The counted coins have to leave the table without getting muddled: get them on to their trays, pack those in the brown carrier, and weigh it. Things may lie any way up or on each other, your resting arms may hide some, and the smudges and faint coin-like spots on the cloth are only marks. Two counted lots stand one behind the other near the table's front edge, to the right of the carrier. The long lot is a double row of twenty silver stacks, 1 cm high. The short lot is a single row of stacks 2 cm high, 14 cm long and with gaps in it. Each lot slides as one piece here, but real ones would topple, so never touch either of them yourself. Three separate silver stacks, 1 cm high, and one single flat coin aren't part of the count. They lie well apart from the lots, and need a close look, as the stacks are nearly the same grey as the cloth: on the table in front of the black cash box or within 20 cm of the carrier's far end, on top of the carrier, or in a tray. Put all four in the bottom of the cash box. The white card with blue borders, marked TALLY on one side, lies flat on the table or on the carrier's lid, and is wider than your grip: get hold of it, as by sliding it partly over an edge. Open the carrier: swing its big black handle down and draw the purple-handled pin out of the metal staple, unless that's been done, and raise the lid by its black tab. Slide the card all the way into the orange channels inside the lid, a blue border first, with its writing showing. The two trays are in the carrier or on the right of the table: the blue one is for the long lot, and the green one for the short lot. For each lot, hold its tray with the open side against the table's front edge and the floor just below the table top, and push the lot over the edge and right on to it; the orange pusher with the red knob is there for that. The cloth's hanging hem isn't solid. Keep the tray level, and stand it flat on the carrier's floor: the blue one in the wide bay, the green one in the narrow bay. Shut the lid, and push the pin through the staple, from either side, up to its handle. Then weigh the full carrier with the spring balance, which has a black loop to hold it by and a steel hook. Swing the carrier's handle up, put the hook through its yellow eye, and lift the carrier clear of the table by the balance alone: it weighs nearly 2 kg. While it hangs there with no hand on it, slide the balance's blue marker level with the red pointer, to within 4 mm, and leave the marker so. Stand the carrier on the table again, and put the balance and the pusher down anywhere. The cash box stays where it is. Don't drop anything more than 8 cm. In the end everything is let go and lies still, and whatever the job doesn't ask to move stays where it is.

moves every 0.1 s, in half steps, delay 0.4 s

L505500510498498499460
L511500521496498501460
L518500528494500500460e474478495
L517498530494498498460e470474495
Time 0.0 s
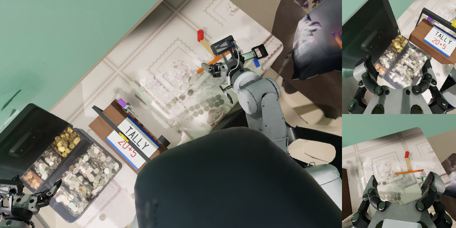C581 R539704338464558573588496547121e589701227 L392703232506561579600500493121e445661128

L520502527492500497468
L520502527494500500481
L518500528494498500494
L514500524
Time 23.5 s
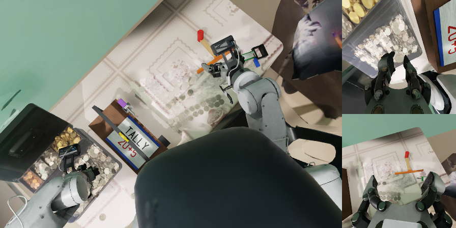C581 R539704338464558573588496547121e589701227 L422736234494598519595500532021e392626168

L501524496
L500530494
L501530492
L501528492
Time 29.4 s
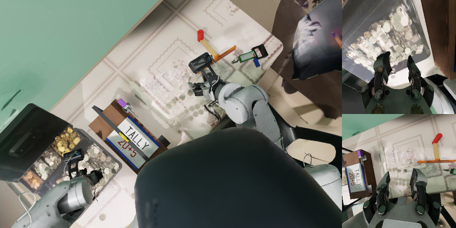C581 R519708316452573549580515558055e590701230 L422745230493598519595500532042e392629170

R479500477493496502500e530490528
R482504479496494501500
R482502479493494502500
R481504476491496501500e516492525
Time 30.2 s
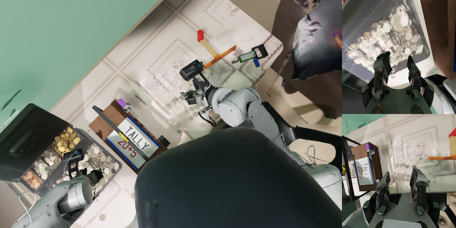C581 R512709306448576537576523561055e595699236 L422745230493598519595500532042e392629170

R480502478493496502500e522486534
R484504479494494498500
R482504479494494500500
R480504478493496502500e511488528
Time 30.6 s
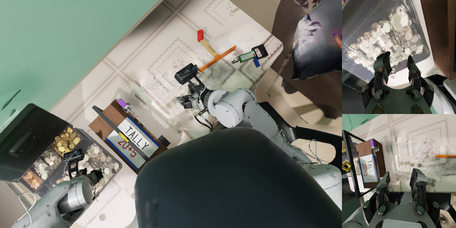C581 R508709302446578532574527562055e597698241 L422745230493598519595500532042e392629170

R479504477491496501500e517484536
R483504481494494500500
R485502482496496501500
R482504479493496502500e507488526
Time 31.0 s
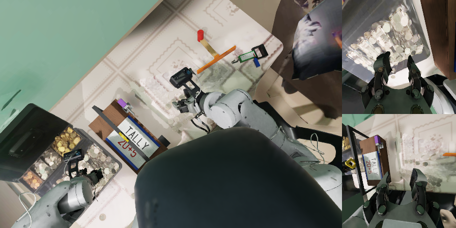C581 R504710297444579526572530563055e598696245 L422745230493598519595500532042e392629170

R479504477491496501500e510482536
R485504484494496498500
R483502481494496500500
R481502476493494502500
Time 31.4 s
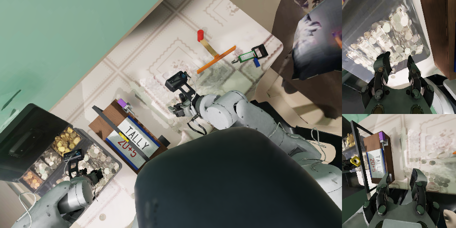C581 R500711293443579520570534563055e600694249 L422745230493598519595500532042e392629170

R479504475493494502500e503488527
R477504475491496501500e505484534
R487504484494496498500
R483502483494496500500
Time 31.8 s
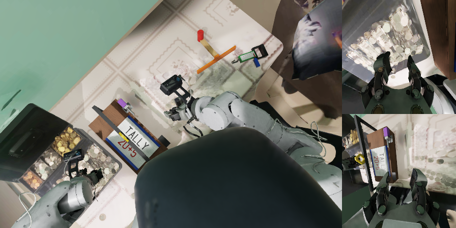C581 R497711289442580514568538563055e600693254 L422745230493598519595500532042e392629170

R480502478493496502500
R479504475492496504500e494494515
R480504473491496501500e497490520
R484506479494496500500
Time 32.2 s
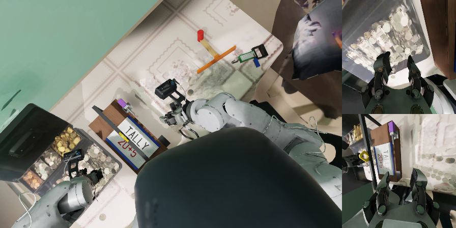C581 R493712284441581508566541563055e599691258 L422745230493598519595500532042e392629170

R480502478493494502500
R479502475491494501500
R480502478491496501500e488496515
R480502478493496502500e490494516
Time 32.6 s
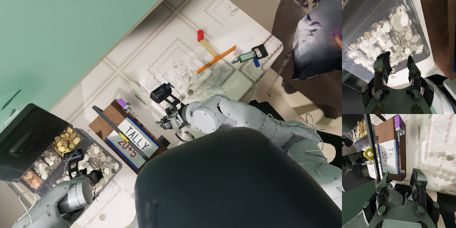C581 R489713279440580502564546562055e597691260 L422745230493598519595500532042e392629170

R482504480496496501500
R480504478493496502500
R479502475491496501500
R479502475491494501500
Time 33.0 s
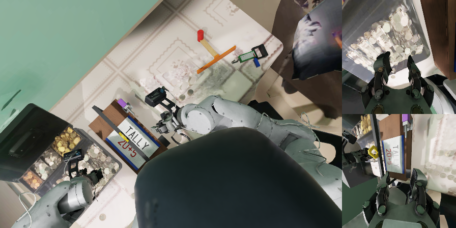C581 R485713275439579496561550561055e595691261 L422745230493598519595500532042e392629170

R477502475491494501500e485498512
R479502477493496502500e487496512
R482502480494496500500
R483502481493496502500
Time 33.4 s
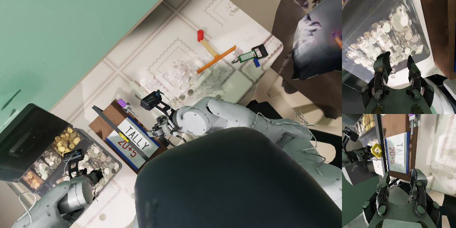C581 R482714271439579490559553561055e592691262 L422745230493598519595500532042e392629170

R483502481493496502500
R485502482495496502500
R487502483496496501500
R489502483496498501500
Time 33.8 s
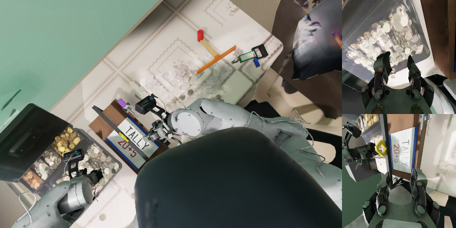C581 R478714266439578484557557560055e589691263 L422745230493598519595500532042e392629170

R488502485496498501500
R490502488496498501500e496494511
R490502488e498494512
R494502493498498499500
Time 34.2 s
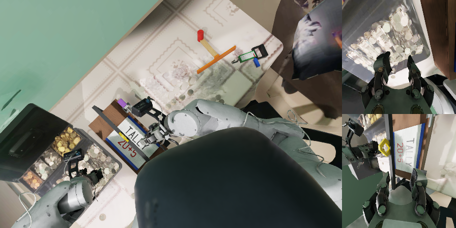C581 R475715263439576480555559559055e587692263 L422745230493598519595500532042e392629170

R494502493
R492500493496498501500
R493500491
R493500491
